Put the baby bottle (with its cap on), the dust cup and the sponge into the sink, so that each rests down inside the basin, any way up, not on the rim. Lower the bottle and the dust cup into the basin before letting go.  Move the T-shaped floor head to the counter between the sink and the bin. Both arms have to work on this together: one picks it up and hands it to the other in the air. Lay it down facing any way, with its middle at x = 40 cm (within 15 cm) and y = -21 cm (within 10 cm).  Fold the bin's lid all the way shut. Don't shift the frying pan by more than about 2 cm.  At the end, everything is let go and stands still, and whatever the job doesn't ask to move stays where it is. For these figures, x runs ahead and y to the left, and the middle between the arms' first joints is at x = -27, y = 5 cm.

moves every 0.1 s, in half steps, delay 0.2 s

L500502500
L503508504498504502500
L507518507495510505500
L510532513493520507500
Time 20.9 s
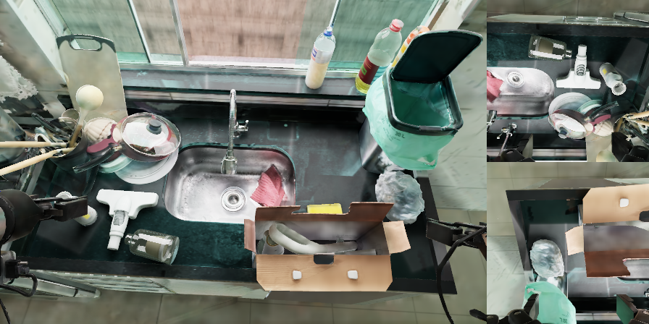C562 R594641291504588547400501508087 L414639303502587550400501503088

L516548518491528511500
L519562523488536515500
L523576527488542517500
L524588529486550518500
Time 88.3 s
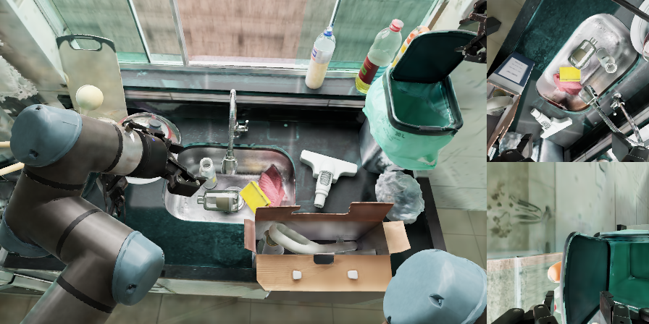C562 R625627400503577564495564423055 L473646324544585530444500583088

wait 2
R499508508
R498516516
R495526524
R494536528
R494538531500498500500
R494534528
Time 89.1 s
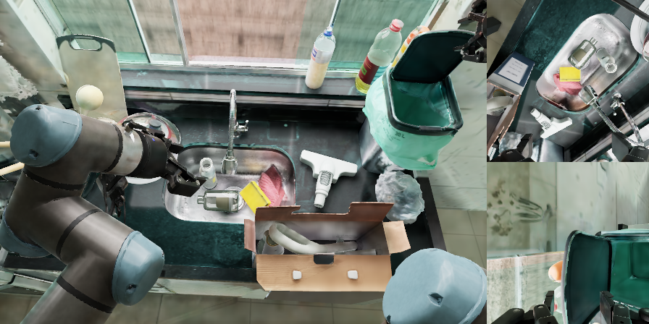C562 R625628401504576564495564424055 L473646324544585530444500583088

R496536528
R498538528
R500540530
R501536526
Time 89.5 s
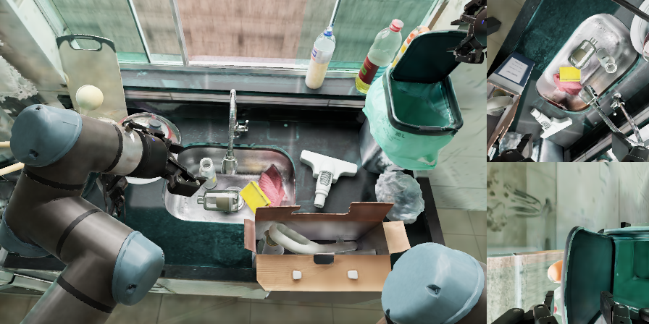C562 R624632404503576565496565424055 L473646324544585530444500583088

R500530512504500499478
R500522498508500499478
R500520482506500499478
R498514469
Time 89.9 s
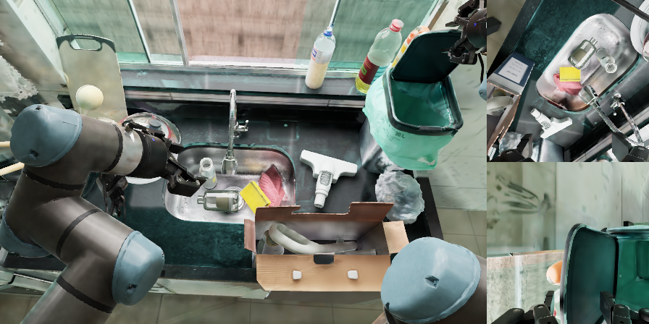C562 R624635407503576565496565424055 L473646324544585530444500583088

R501512460504500501495
R500514456
R499512460
R499514458504500501500
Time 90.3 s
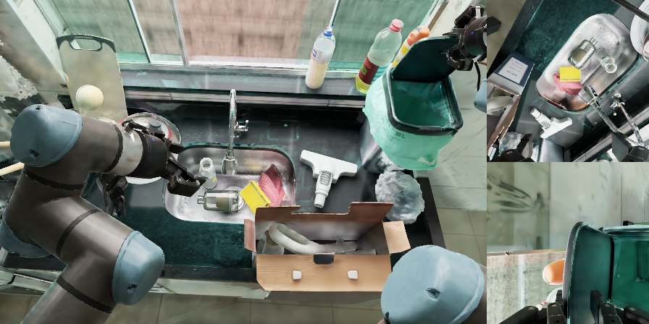C562 R623637404503574567496567426033 L473646324544585530444500583088

R499516458506500499500
R500518456508500499500
R500518456510500499500
R501516464508500499500
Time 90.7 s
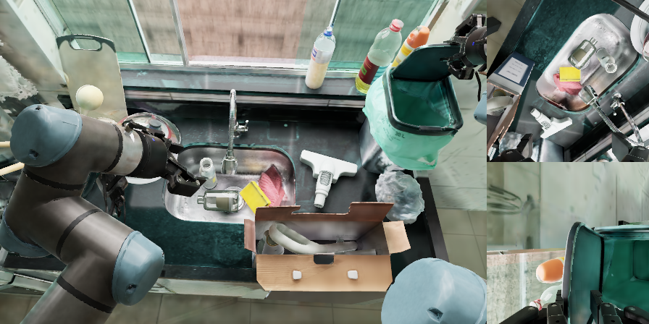C562 R623639399503573568496568427033 L473646324544585530444500583088

R501518464510500499500
R501520464510500499500
R501522462512500500500
R499524460512500500500
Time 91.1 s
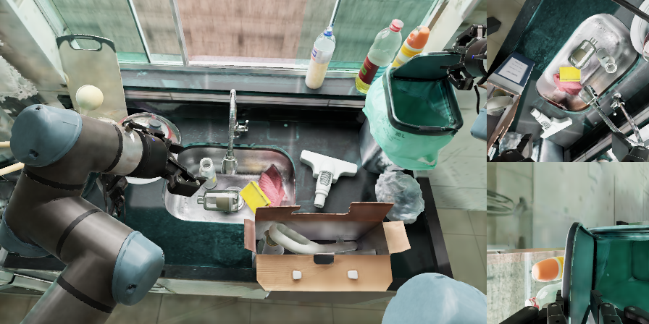C562 R623640395504570571497571430033 L473646324544585530444500583088

R499526460514500500500
R499528460514500500500
R499530460514500500500
R501526464514500500500
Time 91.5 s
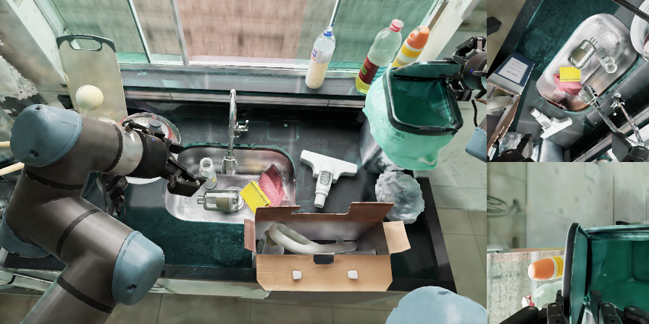C562 R623643390504566575497575434033 L473646324544585530444500583088

R500528466514500500500
R500530466514500500500
R500534466514500500500
R500532470512500500500
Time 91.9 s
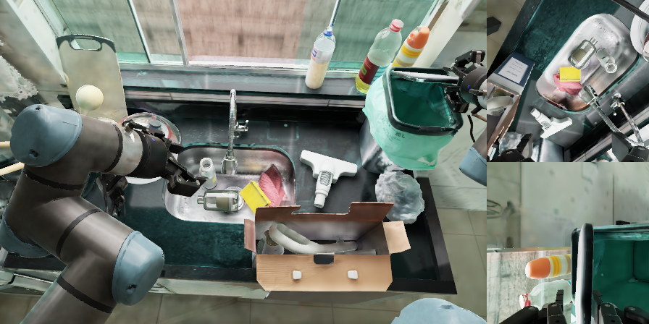C562 R622646386504562579497579438033 L473646324544585530444500583088

R500534472512500500500
R499536474512500500500
R499538474512500500500
R499542474512500500500
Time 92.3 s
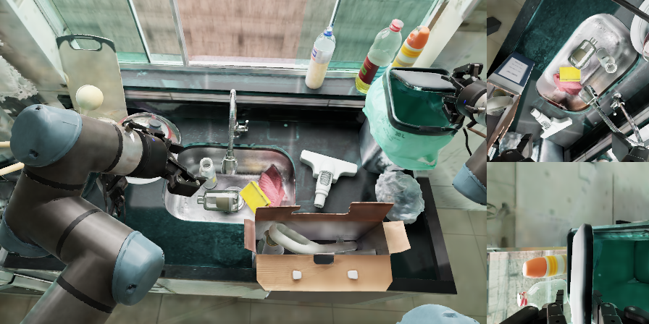C562 R622650382504557582497582443033 L473646324544585530444500583088

R501534478510500499500
R501536478510500499500
R501538480510502499500
R501540480512502500500
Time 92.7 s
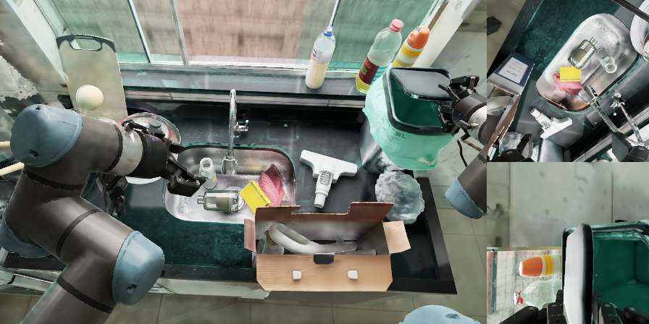C562 R622654379504553585498585447033 L473646324544585530444500583088

R501544480512500500500
R500540484510500499500
R501530476506500501500
R500518468
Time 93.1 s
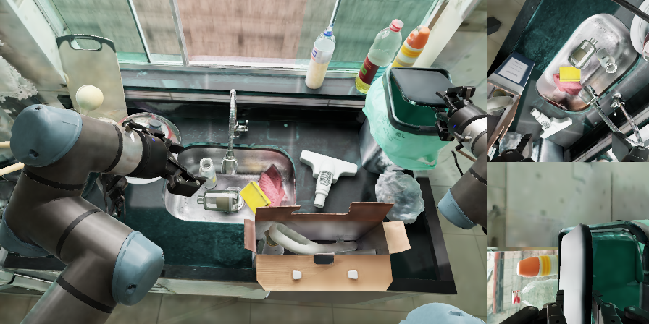C562 R622658377505549587498587451033 L473646324544585530444500583088

R501510464
R499500458
R498496455
R498494453
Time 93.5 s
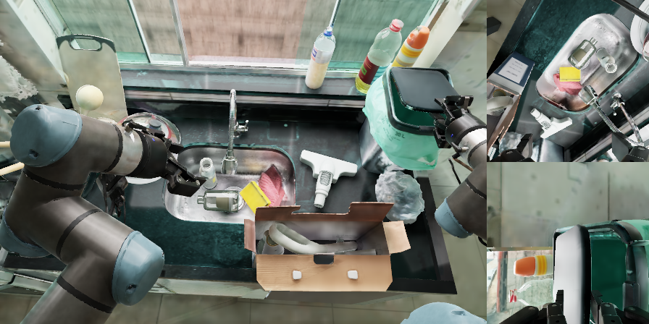C562 R622660374505547588498588453033 L473646324544585530444500583088

R498494455
R498482453
R498472453
R498448441500500500540
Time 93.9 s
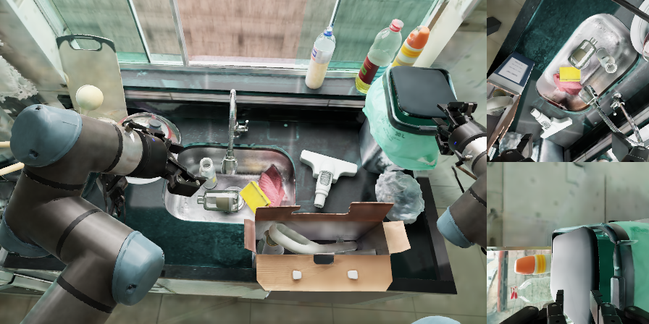C562 R621659369505547588498588453033 L473646324544585530444500583088

R499430431500500500540
R497426429500500500540
R497426431500500500540
R498446449500500500537
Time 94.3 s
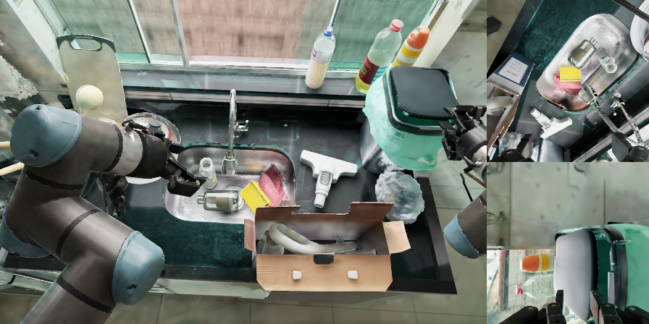C562 R621654362505547588498588453042 L473646324544585530444500583088

R498466466500500500521
R501482480500500500514
R501494490500500500513
R501500494
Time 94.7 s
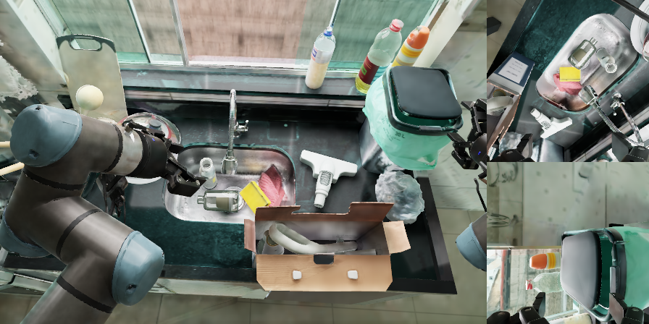C562 R621646356505546588498589454080 L473646324544585530444500583088

hold
hold
hold
hold
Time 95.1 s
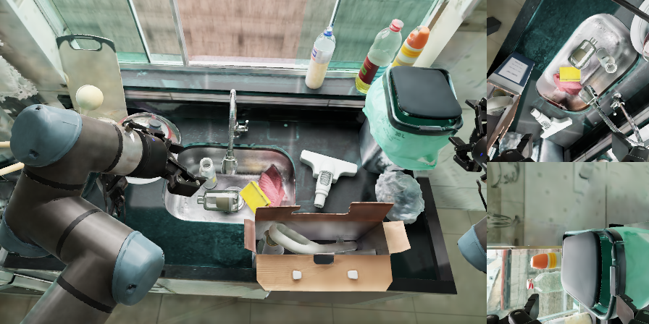C562 R621645355505546589498589454087 L473646324544585530444500583088

hold
hold
hold
hold
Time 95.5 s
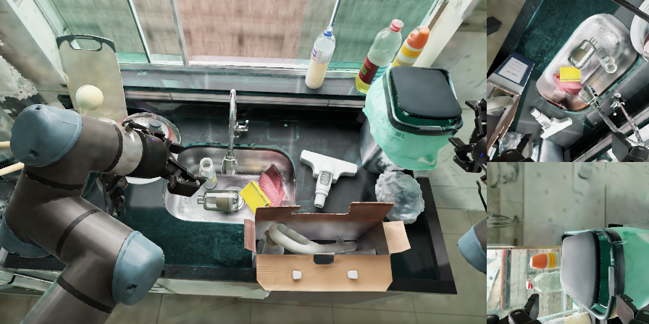C562 R621646354505546588498589454087 L473646324544585530444500583088

hold
hold
hold
hold
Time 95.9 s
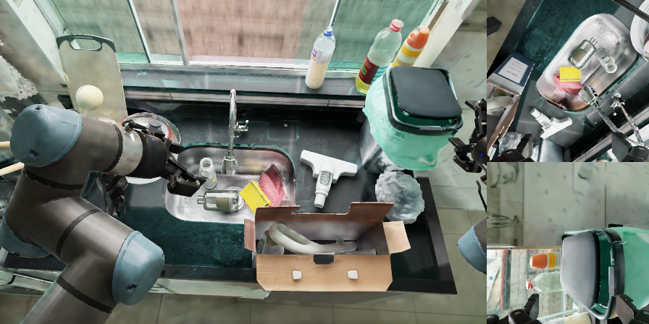C562 R621646354505546588498589454087 L473646324544585530444500583088

hold
hold
hold
hold
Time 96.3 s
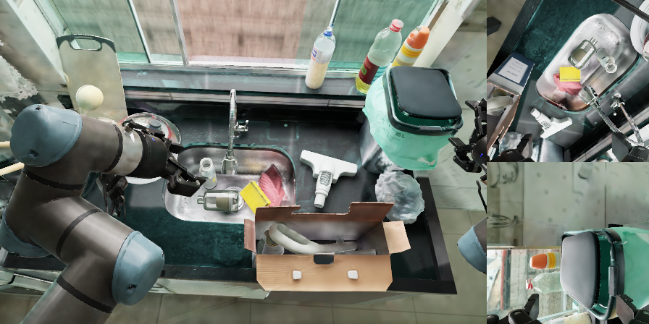C562 R621646354505546588498589454087 L473646324544585530444500583088

done
